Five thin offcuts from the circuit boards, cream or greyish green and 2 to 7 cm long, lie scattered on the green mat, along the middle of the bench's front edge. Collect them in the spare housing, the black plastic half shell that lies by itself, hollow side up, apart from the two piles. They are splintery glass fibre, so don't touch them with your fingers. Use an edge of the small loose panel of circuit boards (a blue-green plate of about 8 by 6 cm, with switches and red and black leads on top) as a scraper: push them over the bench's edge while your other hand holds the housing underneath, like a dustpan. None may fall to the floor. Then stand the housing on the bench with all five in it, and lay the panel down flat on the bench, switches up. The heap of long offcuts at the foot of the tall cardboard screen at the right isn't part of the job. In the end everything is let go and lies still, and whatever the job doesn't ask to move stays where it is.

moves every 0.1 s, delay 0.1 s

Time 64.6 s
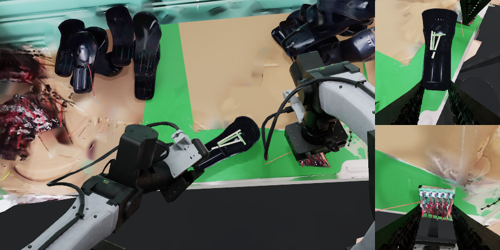C568 R549709313502599484596502526054 L485704312558573536551502414043

L498509502501500499490
L499510499
L499512496
L498514494
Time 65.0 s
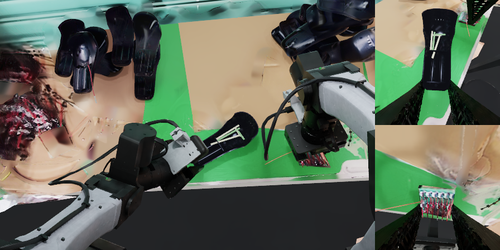C568 R549709313502599484596502526054 L485706314559571538552503415043

L498514494498501501490
L498511494
L498509494
L498507494
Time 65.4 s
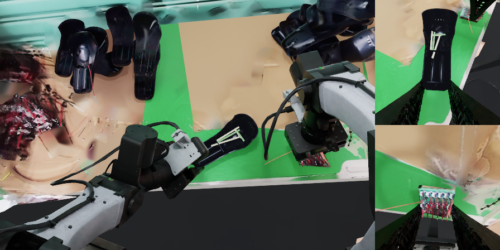C568 R549709313502599484596502526054 L485708314559571538552503415043

L497507493497501502490
L497507492497501502490
L497507492497501502490
L497507492497500502490
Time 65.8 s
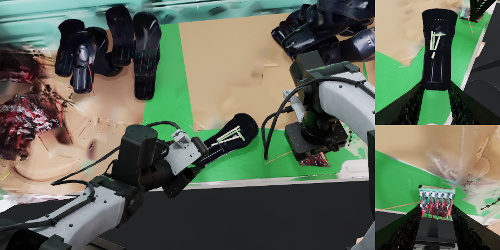C568 R549709313502599484596502526054 L485708314559571539552504414043

L497506493497500501490
L498505494497500501490
L499503496
L499502497
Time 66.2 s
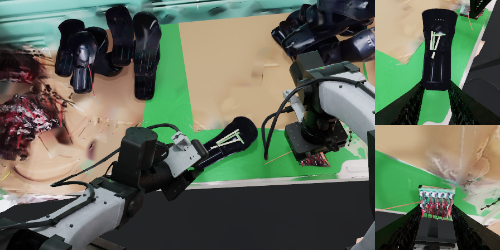C568 R549709313502599484596502526054 L485709313559572537551503414043

L499501498
L499501498
L499501498
L499501498
L499501498
hold
R500500500500500499520 L500501499499500500525
R500500500500500499520 L500501499499500500525
R501500500500501500518 L500500500500500500523
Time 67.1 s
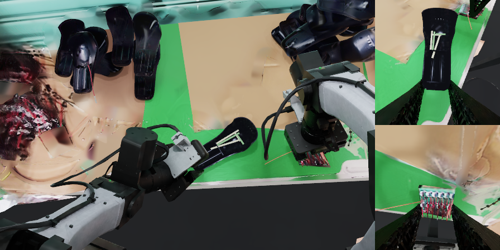C568 R549709313502599484596502526064 L485710312559573536551502414055

L500499503
L499499503
L499499503
L499499503
R500490499 L498488501
R500479499 L496478500
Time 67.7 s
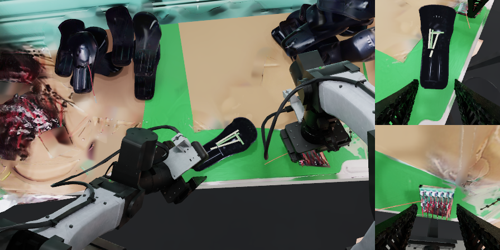C568 R549709313502599484596502526073 L484710311559573535551501414067

R504463497 L493463499
R507451495 L493452501
R512442490 L492447497
R515439487 L491448491497502500500
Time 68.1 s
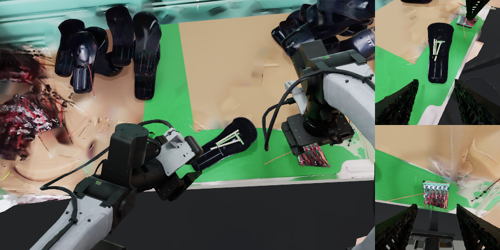C568 R549698315501599486597502525073 L482696313558571540553505415067

R513457484497499500500 L494467488495502500500
R509475484496498499500 L498484489495503500500
R505489484496497499500 L501498489495503500500
R503492489497498499500 L502497495498503499500
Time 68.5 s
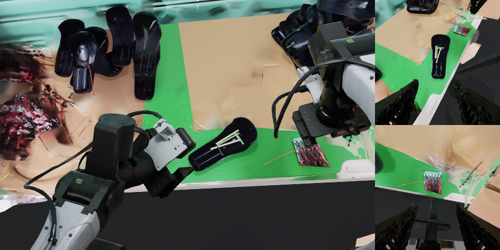C568 R552689313501599485597503524073 L479689310557574536553501415067

R503493492 L504493500
R503493494 L504491503503502498500
R502494496 L504491504503501498500
R502494498 L503492504503501498500
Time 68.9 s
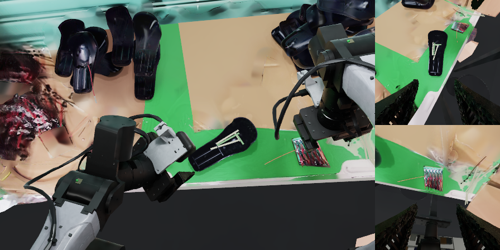C568 R552688312501599483597503525073 L480689309557574535552500415067

R502496499 L503494503
R501498500 L502496503
L501497503
L501497503
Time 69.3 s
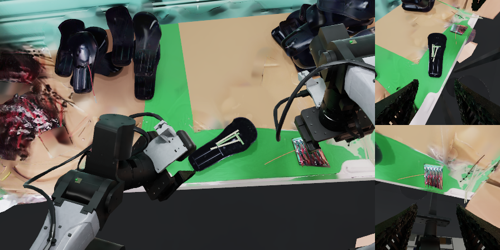C568 R552687311501599483597503526073 L480688309558573535551500414067

L500497503
L500498502
L500498502
L500498502
L500499502
hold
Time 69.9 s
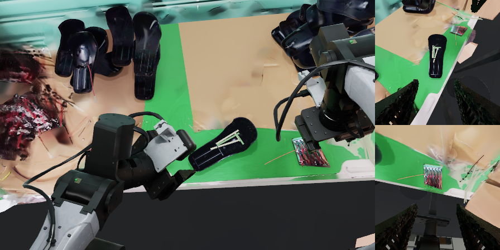C568 R552687311502599484597503526073 L480688310559573536551501414067

hold
hold
hold
hold
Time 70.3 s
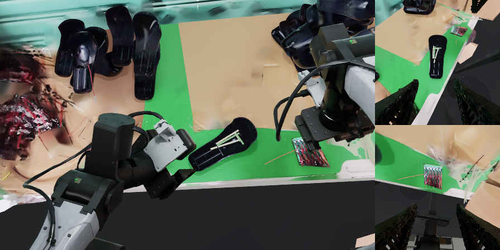C568 R552687311502599484597503526073 L480688310559572536551501414067

hold
hold
hold
hold
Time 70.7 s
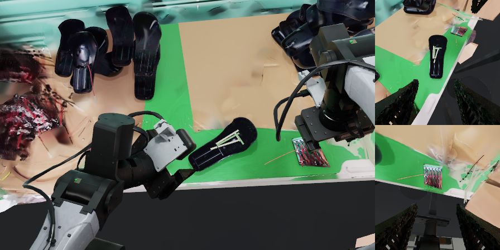C568 R552687311502599484597503526073 L480688310559572536551501414067

hold
hold
hold
hold
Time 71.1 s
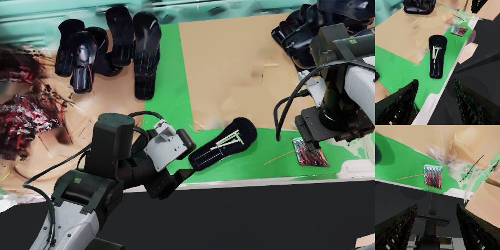C568 R552687311502599484597503526073 L480688310559572536551501414067

hold
hold
hold
hold
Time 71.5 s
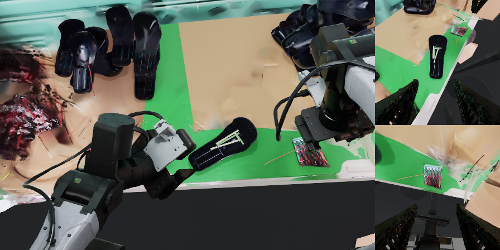C568 R552687311502599484597503526073 L480688310559572536551501414067

done
